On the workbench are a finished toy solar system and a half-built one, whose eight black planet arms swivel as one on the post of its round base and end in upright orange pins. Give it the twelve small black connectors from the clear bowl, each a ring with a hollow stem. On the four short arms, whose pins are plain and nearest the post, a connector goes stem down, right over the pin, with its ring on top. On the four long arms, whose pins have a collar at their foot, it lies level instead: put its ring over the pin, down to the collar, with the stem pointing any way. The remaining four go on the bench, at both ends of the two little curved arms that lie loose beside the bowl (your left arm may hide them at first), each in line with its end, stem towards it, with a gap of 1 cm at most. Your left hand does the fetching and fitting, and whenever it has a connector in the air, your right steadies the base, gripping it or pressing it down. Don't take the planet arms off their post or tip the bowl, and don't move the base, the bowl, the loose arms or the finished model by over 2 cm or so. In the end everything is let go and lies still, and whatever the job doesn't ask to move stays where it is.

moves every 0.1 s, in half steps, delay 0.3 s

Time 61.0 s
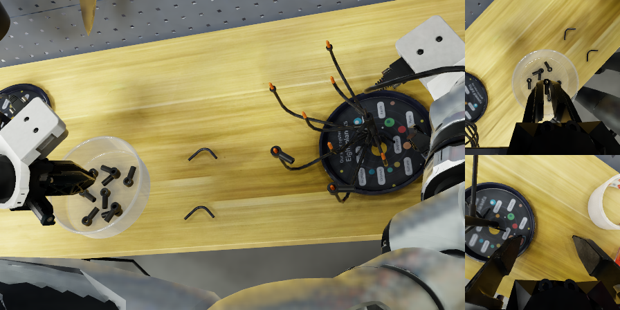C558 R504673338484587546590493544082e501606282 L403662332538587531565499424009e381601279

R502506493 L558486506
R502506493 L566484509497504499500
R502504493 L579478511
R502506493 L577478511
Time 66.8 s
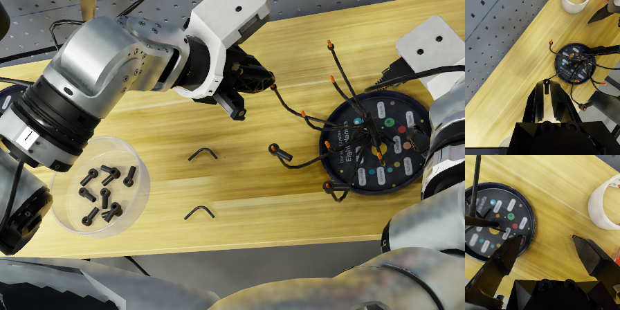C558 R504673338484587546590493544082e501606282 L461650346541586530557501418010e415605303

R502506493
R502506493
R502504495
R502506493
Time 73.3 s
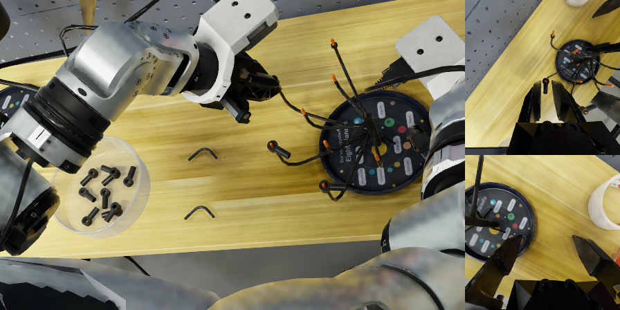C558 R504673338484587546590493544082e501606282 L461654346539588528557501418017e417605302

R502504495 L499496503
R502504493 L499492503
R502504495 L498484501
R502504495 L498474501500498500500
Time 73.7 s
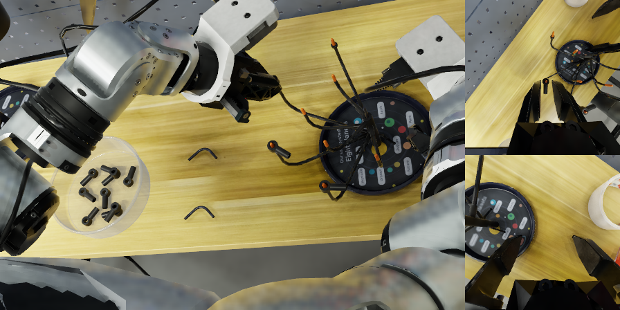C558 R504673338484587546590493544082e501606282 L461653346539588528557501418017e417605302

R502506495 L485474499496498506500
R502506495 L469478497493498511500
R502504493 L441494492488496519500
R502504493 L430506486485496523500
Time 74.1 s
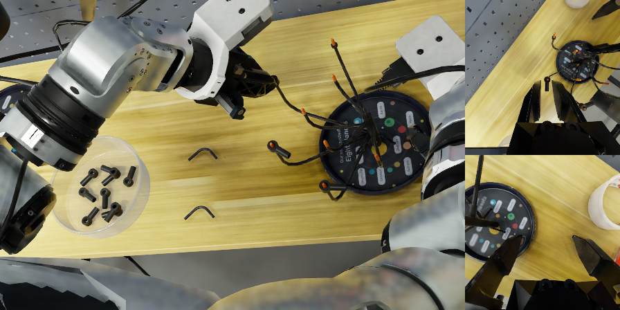C558 R504673338484587546590493544082e501606282 L460650346538588528558501418017e415604303

R502504493 L442510488486498520500
R502506495 L440512489488498519500
R502506495 L434514489486498520500
R502506493 L423516489487496522500
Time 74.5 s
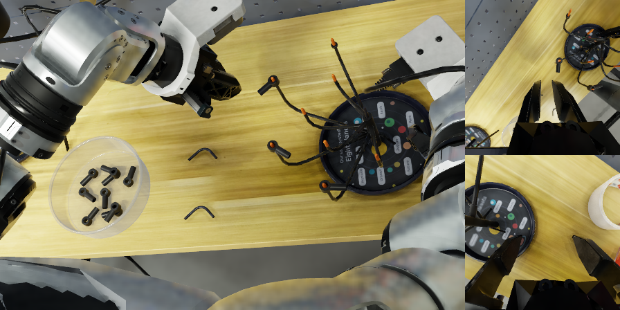C558 R504673338484587546590493544082e501606282 L448650345525594523560503420017e411602305

R502504493 L425518488488496519500
R502504495 L423518489488494519500
R502504495 L420520487487494518500
R502506493 L416520487489494517500
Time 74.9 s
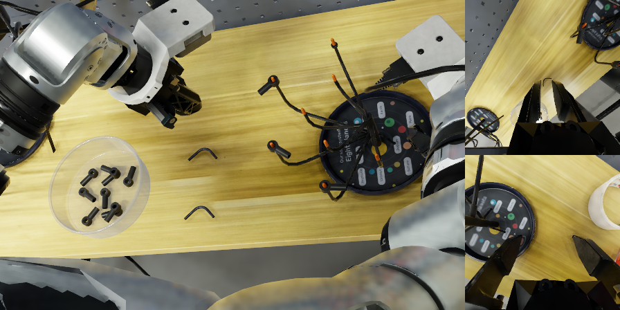C558 R504673338484587546590493544082e501606282 L436653343513598517561506421017e406600306

R502504493 L417520489492496514500
R502504495 L419520490492496514500
R502504495 L418520493496496512500
R502506493 L421518494497496510500
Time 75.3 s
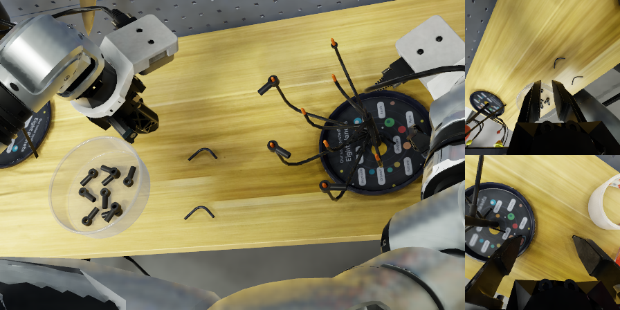C558 R504673338484587546590493544082e501606282 L421656341502599511563507422017e401598305

R502506495 L430516495499496509500
R502504495 L446510499498496507500
R503506492 L454510498500496506500
R502504493 L456510497500496506500
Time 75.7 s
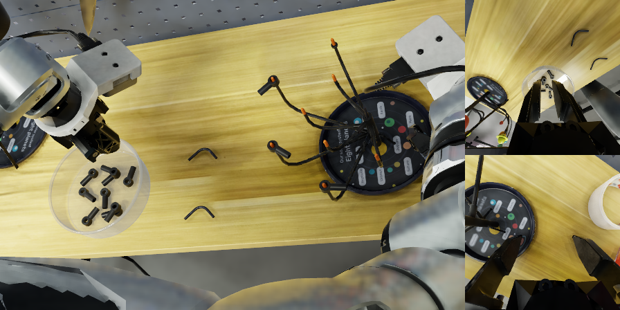C558 R504673338484587546590493544082e501606282 L408659339496600509563509423017e395597302

R502504495 L461510498502496506500
R502504495 L467506502
R503506492 L469504503
R502504495 L472504504
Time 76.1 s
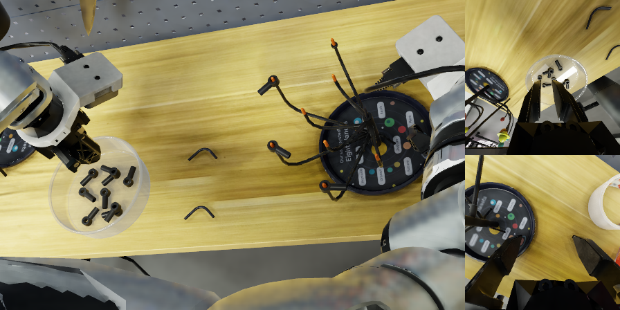C558 R504673338484587546590493544082e501606282 L402661338494600508564510424017e393597301

R502504495 L474506504502496506500
R502506493 L475508501503496507500
R502504495 L477508500503496507500
R502504495 L485508499
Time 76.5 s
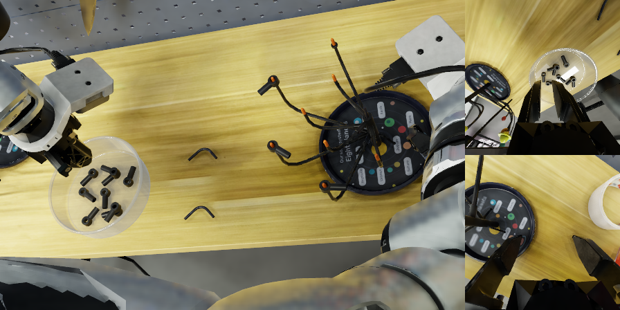C558 R504673338484587546590493544082e501606282 L399662338493599509564511424017e392597300

R502506493 L490506502503498503500
R502504495 L490504502
R502504495 L490502502
R502506493 L493500503
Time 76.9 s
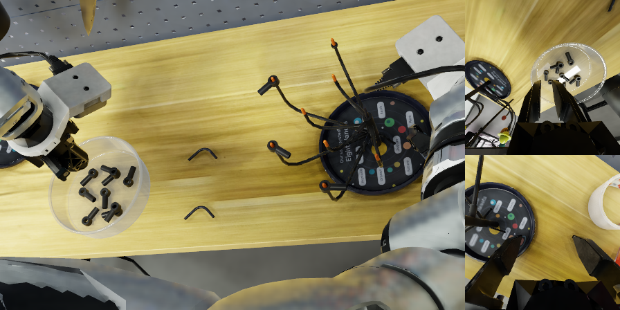C558 R504673338484587546590493544082e501606282 L398663338491599510564513424017e392598300

R502504495 L493500503
R502504495 L492500501
R502506493 L492500501
R502504495 L494498500
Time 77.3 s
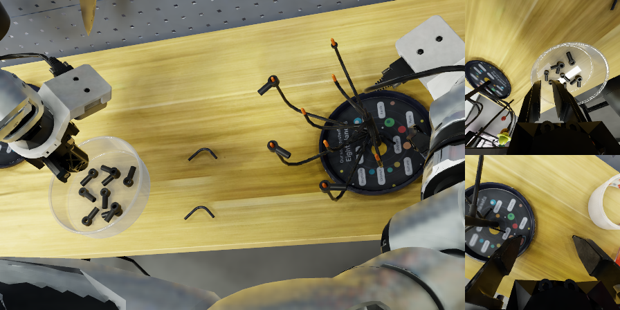C558 R504673338484587546590493544082e501606282 L398664338490599510564514424017e392598299

R502504495 L496498500
R502506493
R502504493
R502504495
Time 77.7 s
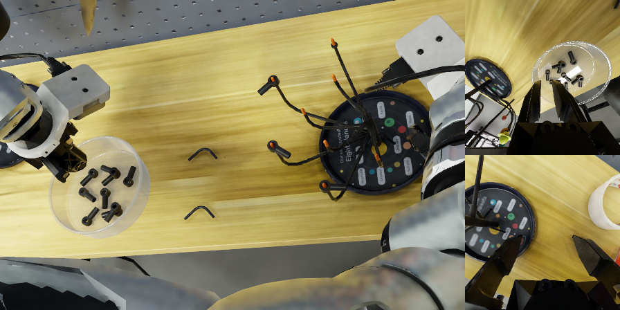C558 R504673338484587546590493544082e501606282 L397664338490599511564515425017e392598299

R502506495 L501506497
R503506492 L503512497
R502504495 L503526497
R502504495 L505538496
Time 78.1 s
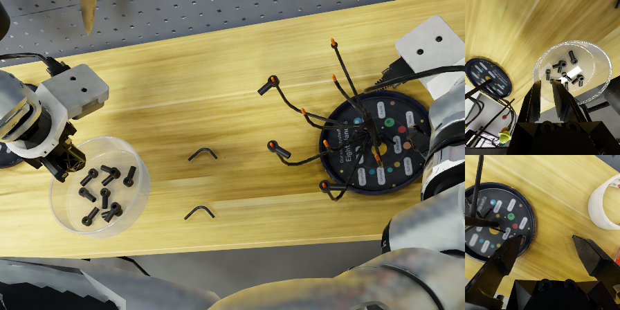C558 R504673338484587546590493544082e501606282 L397664338490599511565515425017e392598299

R502504493 L503536497
R502504493 L497528499
R502504495 L496516501
R502506495 L499508503
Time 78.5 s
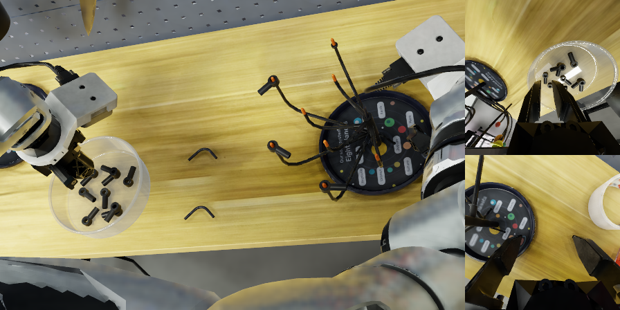C558 R504673338484587546590493544082e501606282 L397669337490599510565514425017e394600299

R502506493 L500502504
R502504495 L501502504
R502504495 L503506501
R502504493 L504508500
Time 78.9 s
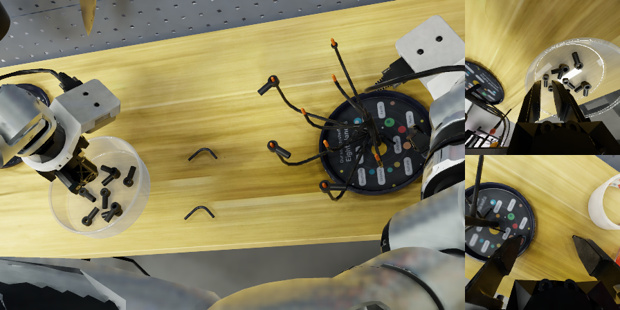C558 R504673338484587546590493544082e501606282 L396671338489599511565515426017e395601299

R502504493 L504512500
R502504495 L503512501
R502506495 L503512501
R502506493 L501508502
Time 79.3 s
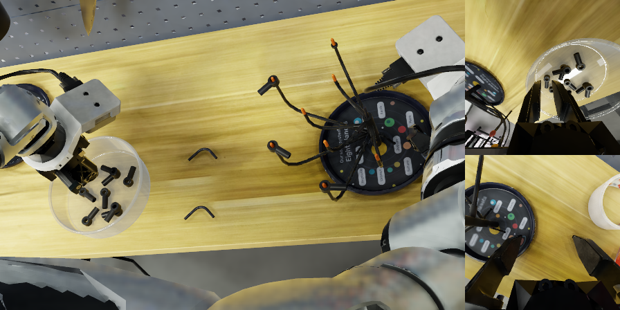C558 R504673338484587546590493544082e501606282 L396672338490599511565515426017e396601299

R502504495 L503504501
R502504495
R503504492 L504502500500502500495
R502504495 L504502500500502500495
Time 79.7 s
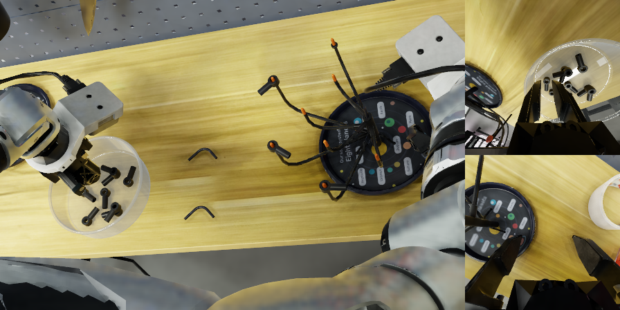C558 R504673338484587546590493544082e501606282 L396673338490599511565515426017e397602300

R502504495 L504502500500502500491
R502506493 L502502499500502500493
R502504495
R502504495
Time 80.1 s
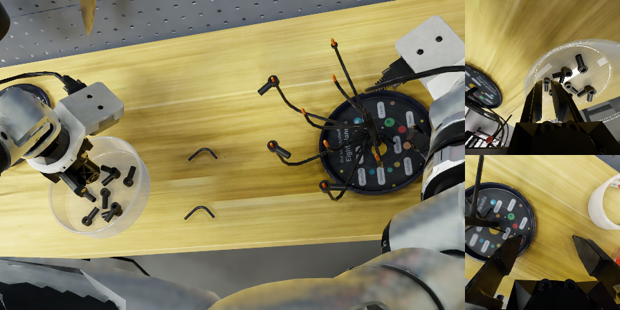C558 R504673338484587546590493544082e501606282 L396673338490599511565515426010e397602300

R502506495
R502504495 L502498499
R503504492 L502494499
R502504495 L502480499
R502504495 L497468497
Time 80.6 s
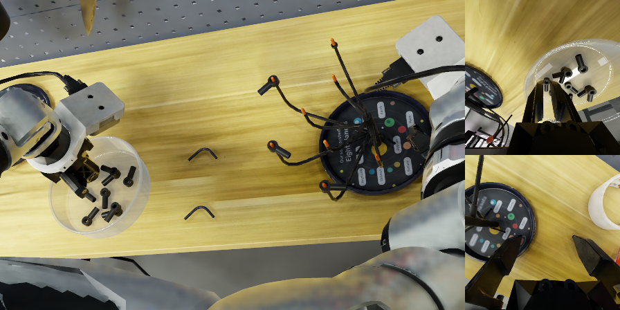C558 R504673338484587546589493544082e501606282 L396673338490599511565515425010e397602300

R503506492 L499458496
R502506495 L505456496
R502504495 L503462497
R503506492 L503472497
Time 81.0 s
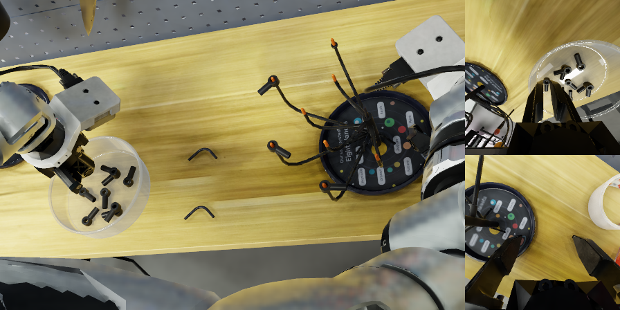C558 R504673338484587546590493544082e501606282 L397669339489599512563516424010e394600299

R502504493 L501484497
R502504495 L499492498
R502504495 L498496501
R502506493 L498496501
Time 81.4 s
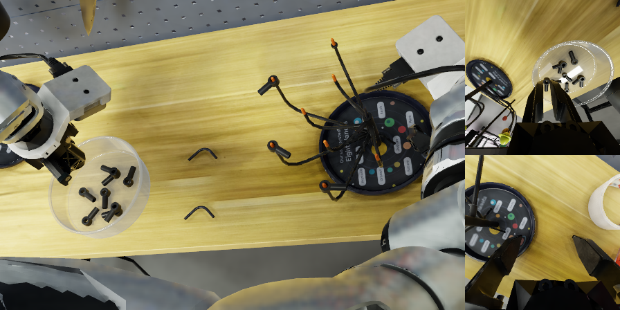C558 R504673338484587546589493544082e501606282 L397664338490599511563515424010e392598299

R502504495 L497496499
R502504495
R502506493
R502504495
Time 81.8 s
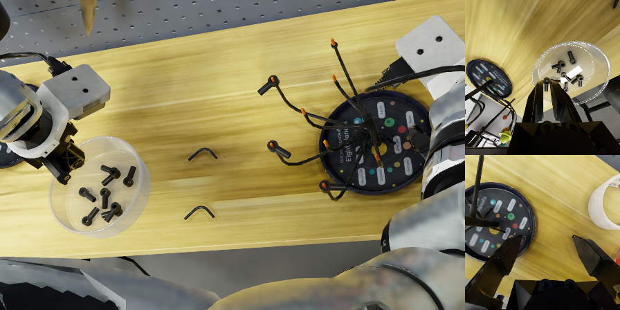C558 R504673338484587546590493544082e501606282 L397663338490599511564515425010e391598299

R502504495
R502506495 L503498501500504500490
R502504495 L507496502500508500490
R503504492 L515492501497520499504
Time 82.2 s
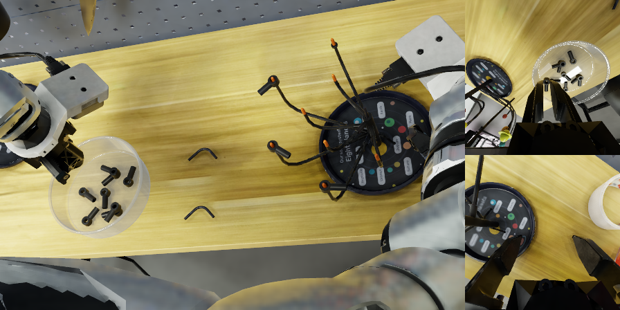C558 R504673338484587546590493544082e501606282 L397663338490599511564515425010e391598299

R502504493 L522488502499530498500
R502504495 L531484503499542498490
R502506495 L537484503497546497490
R502506495 L542484503497550497504
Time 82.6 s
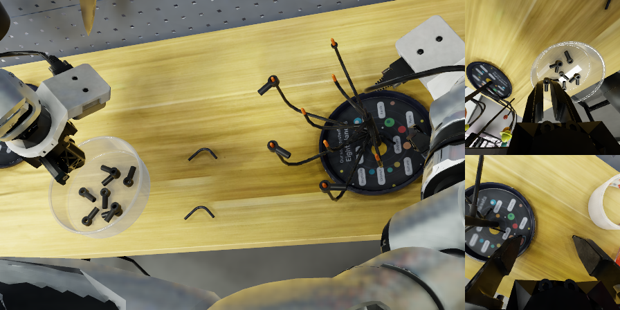C558 R504673338484587546590493544082e501606282 L399662338492599510558513420010e390596299

R502504495 L539486502497550497500
R502504493 L539488500497550497490
R502504495 L539488502497550499490
R502504495 L537492501496550500504
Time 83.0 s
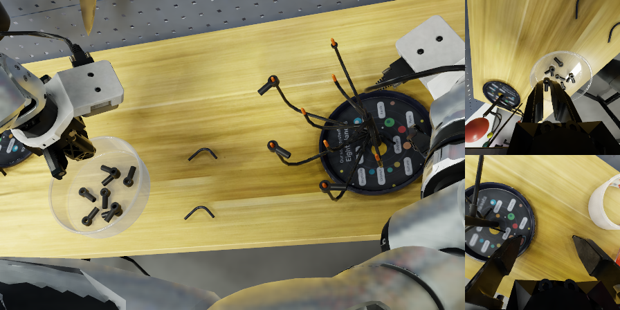C558 R504673338484587546589493544082e501606282 L405659339497599510535511407010e390594301

R502506493 L537494501496550500500
R502504495 L535498502496548500500
R502504495 L535500502496548500490
R502504495 L537504501496548500490
